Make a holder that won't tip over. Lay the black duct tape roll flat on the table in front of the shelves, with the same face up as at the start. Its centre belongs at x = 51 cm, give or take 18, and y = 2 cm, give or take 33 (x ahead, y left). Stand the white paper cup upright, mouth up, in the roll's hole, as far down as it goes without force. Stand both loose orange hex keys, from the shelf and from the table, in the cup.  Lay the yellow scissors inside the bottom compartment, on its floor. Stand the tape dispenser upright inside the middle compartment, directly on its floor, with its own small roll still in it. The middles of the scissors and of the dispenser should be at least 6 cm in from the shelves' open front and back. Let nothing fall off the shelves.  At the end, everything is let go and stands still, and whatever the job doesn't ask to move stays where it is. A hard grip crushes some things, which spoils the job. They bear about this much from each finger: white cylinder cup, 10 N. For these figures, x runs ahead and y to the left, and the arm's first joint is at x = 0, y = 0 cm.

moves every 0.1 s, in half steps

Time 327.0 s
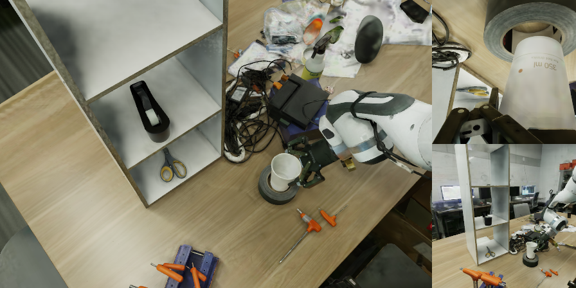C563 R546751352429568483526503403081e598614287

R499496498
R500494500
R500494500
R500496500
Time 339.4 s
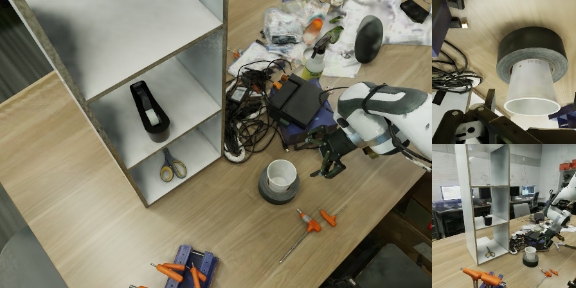C563 R563749359441580487524502403088e600611284

R507498481
R506496484
R504494486
R501494489
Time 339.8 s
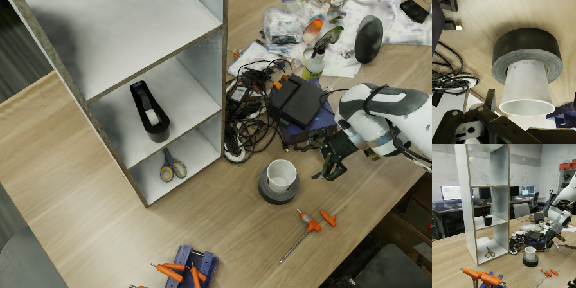C563 R563749357441579486524501403088e600611284

R500496494
hold
hold
hold
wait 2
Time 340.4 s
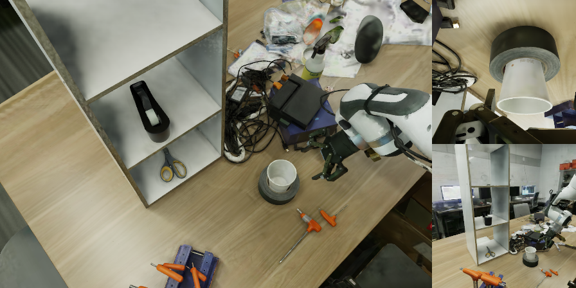C563 R563749356441579485525500403088e600610284

R508494491508496491460
R513488481516494483460
R526480461527490465460
R534472446537486449460
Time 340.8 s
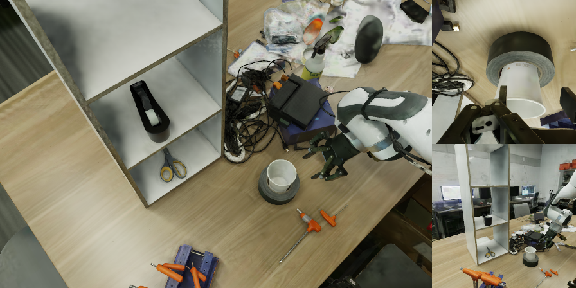C563 R566748354448585489528505404059e598606280

R540472430542482439466
R543474420545480434477
R546488415543480435487
R548500417541482436500
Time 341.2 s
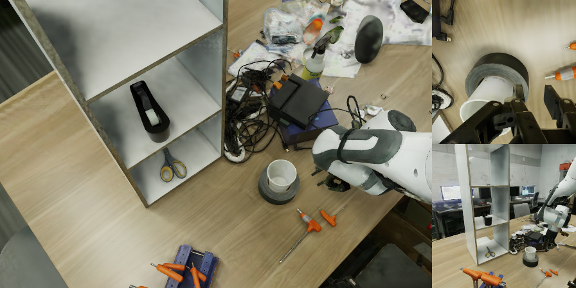C563 R572747344479598504543513411030e589596267

R547512427537484441500
R540520438532486447500
R533526450527488452500
R528530462527490457500
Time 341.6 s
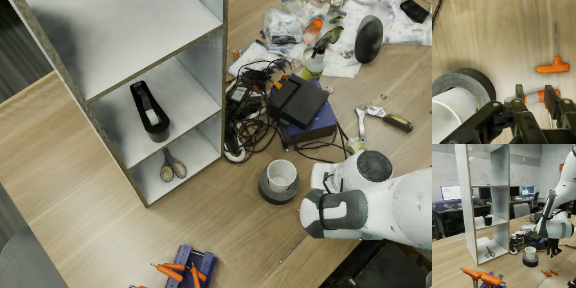C563 R578750332506598516554511417030e576594259

R528544469528488454500
R531558472529486450500
R536572475530486445500
R539580478531486443500
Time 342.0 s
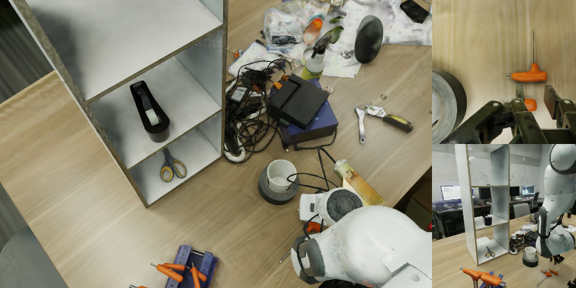C563 R581757322526593525562504422030e555603252

R536572494529488450500
R531560505527490458500
R521538523521492473500
R512520534517496487500
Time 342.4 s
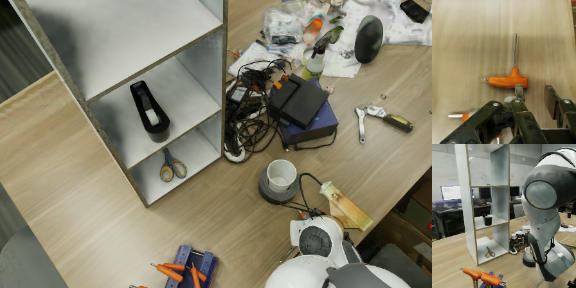C563 R586765317542584534567497426030e535620242

R505508538513498494500
R500502535511502501500
R495502531509502502500
R492504523509500502500
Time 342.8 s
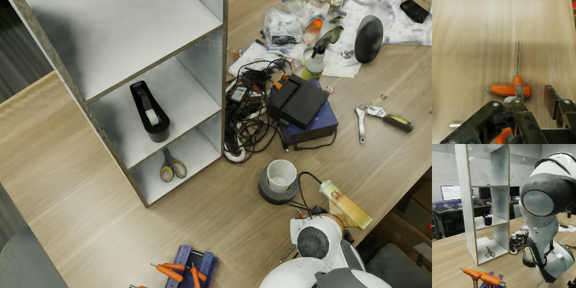C563 R587765320543582536567498426030e533624242

R493508519507500502500
R499508511
R501510504
R499508498
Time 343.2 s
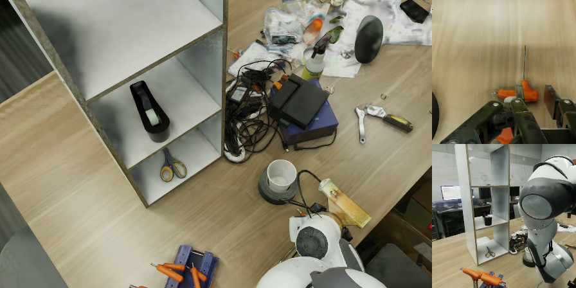C563 R586765322543581539567500426030e532625242

R497506497
R497502497
hold
hold
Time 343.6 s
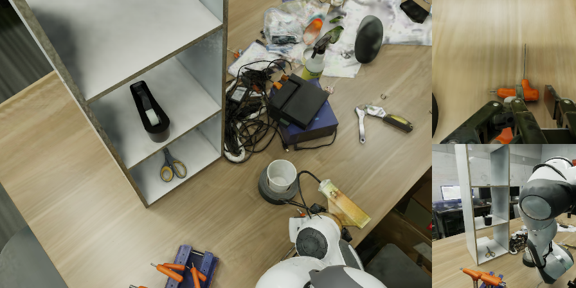C563 R586766322543581539567500426030e532626243

hold
R509510510500502500500
R519522521500504500500
R528534529500506500500
R534544536
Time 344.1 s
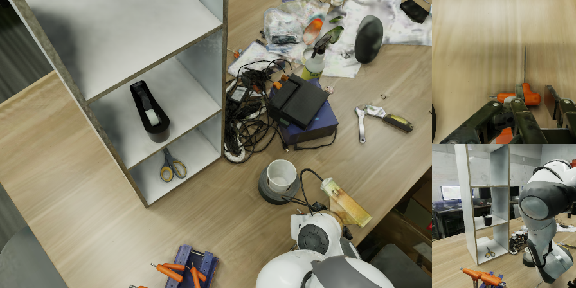C563 R588768324543582538565501424030e533628247

R528548529
R519550523
R510542514
R503534510497496497500
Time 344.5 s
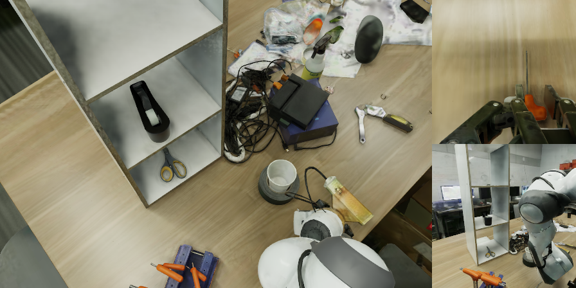C563 R592774327544582537563501422030e534633254

R500522506
R499512504
R501508504
R501504502
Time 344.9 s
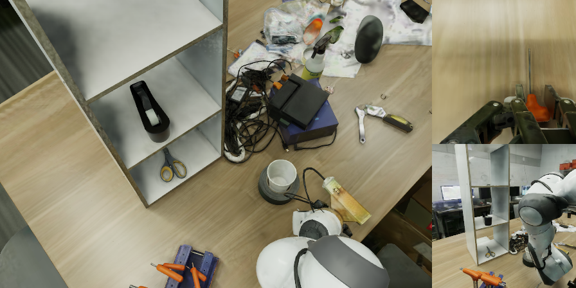C563 R591776327544582537563501423030e533635254

R502504501
R502504501
R502504501
hold
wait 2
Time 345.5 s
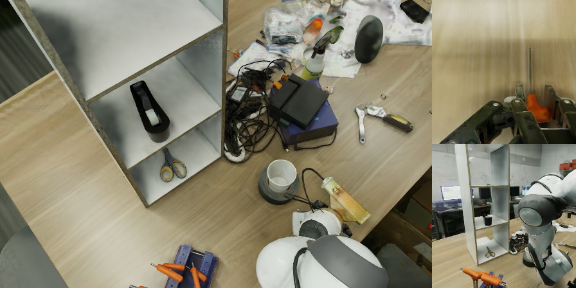C563 R591777327544582537564500423030e533636255

hold
hold
hold
R501498502500500500490
R501498504500500500490
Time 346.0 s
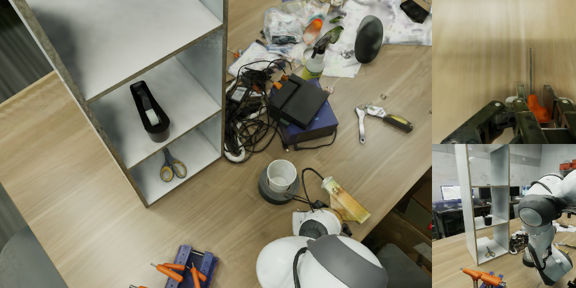C563 R591777328544582537564500424023e533636255

R501498502500500500488
R501498502500500500494
hold
hold
